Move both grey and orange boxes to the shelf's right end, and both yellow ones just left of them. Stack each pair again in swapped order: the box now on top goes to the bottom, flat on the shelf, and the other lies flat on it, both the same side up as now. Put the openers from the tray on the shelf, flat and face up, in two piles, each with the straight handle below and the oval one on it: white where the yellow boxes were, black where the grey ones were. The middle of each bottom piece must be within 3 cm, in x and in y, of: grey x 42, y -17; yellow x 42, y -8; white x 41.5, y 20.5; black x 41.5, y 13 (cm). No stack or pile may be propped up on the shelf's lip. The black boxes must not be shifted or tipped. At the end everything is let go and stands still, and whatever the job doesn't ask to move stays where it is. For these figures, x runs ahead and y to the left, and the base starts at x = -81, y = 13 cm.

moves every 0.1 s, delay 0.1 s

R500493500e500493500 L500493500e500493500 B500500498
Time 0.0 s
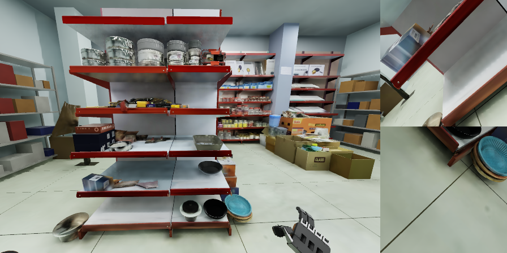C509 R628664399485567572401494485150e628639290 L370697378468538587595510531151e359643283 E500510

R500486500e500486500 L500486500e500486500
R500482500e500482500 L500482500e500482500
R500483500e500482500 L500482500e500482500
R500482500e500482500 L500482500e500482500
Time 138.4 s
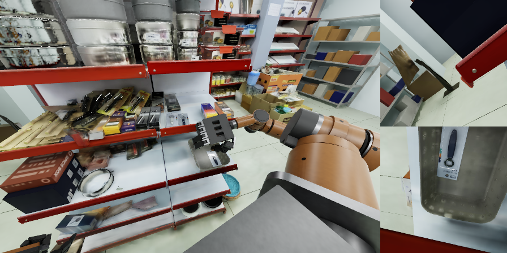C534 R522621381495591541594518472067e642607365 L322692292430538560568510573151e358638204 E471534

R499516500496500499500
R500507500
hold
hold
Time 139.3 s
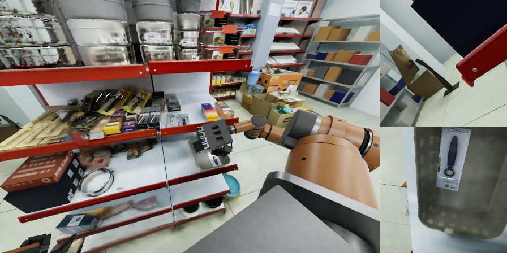C534 R524632383497592538593516468067e643612357 L322692292430538560568510573151e358638204 E471534

R530536517506510501500
R533540520506511502500
R524540528503509502500
R515538536499507502500
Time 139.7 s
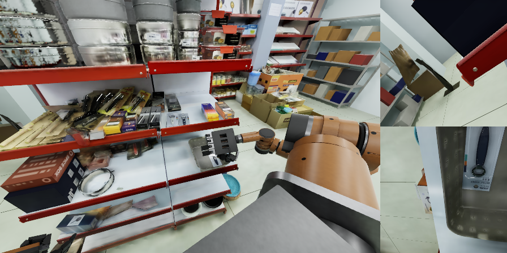C534 R536648393501588548588522458067e647618339 L322692292430538560568510573151e358638204 E471534

R506534543498505502500
R501533546496503503500
R499532539497502503500
R498532531498502501500
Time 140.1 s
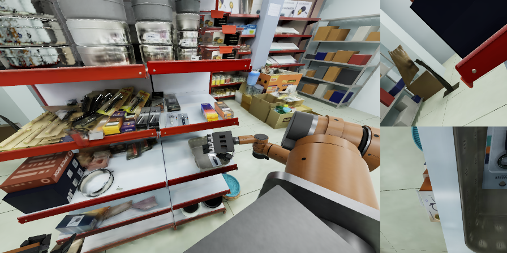C534 R539663410501589545584524452068e638624341 L322692292430538560568510573151e358638204 E471534

R497524518
R498516509
R499508503
hold
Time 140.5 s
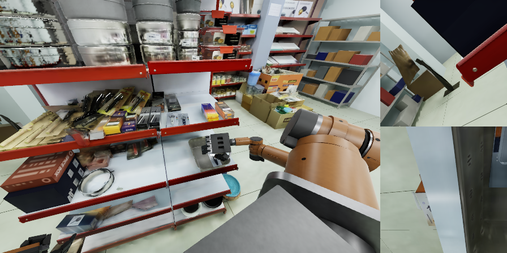C534 R538672417501590544584523450068e632627346 L322692292430538560568510573151e358638204 E471534

hold
hold
R501503500
R501506500
R501507500
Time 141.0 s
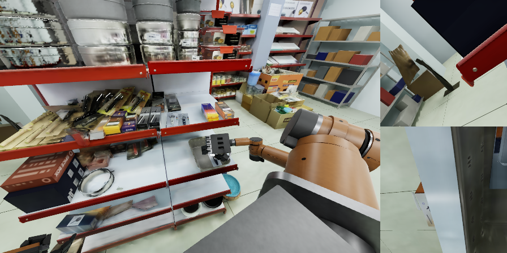C534 R538673417501590544584523450068e631627346 L322692292430538560568510573151e358638204 E471534

R500507500
R494504499
R489501499
R484500499e486507499
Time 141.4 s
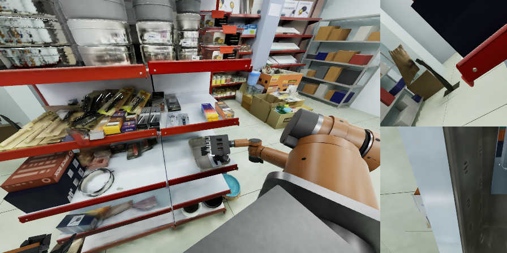C534 R537676417501590544584523450068e629628346 L322692292430538560568510573151e358638204 E471534

R480500499e484508499
R482498500
R486499499
R493500499
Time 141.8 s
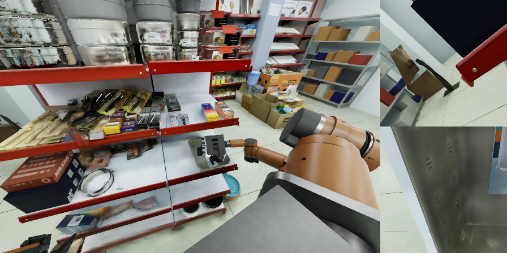C534 R530675417501590544584523450068e625630346 L322692292430538560568510573151e358638204 E471534

hold
hold
hold
R495500500
R491500500
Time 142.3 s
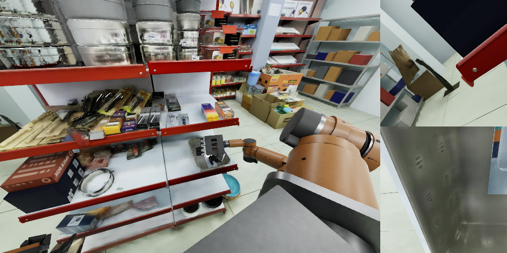C534 R528675417501590544584523450068e623630346 L322692292430538560568510573151e358638204 E471534

R489500500
R489500500
R494500499
hold
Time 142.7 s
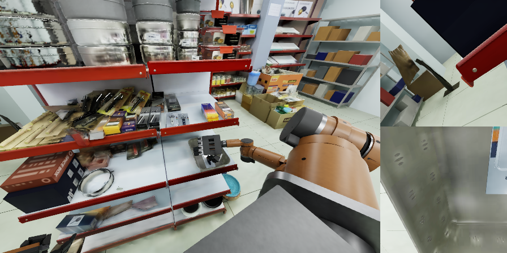C534 R524675417501590544584523450068e621631347 L322692292430538560568510573151e358638204 E471534

hold
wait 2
R500497500
R500494500
R500493501
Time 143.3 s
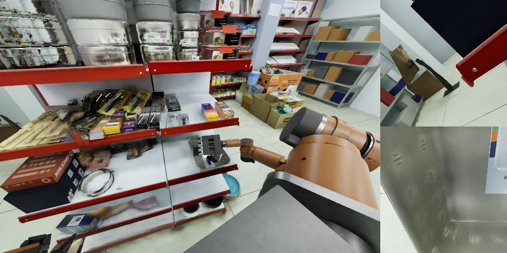C534 R524675416501590544584523450068e621631347 L322692292430538560568510573151e358638204 E471534

R500493501
R502496500500498500500
R505499500500496500500
R511500500500492498500
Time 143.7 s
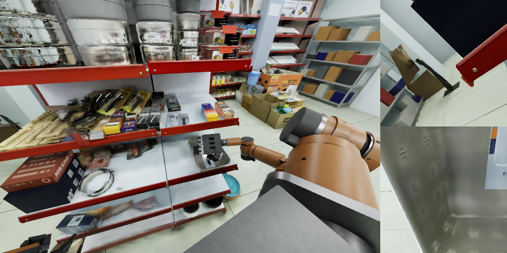C534 R524673416500590544585523452068e622629349 L322692292430538560568510573151e358638204 E471534

R516501500500489497500
R517501501500488497500
R517500500500488498500
R512500501500491498500
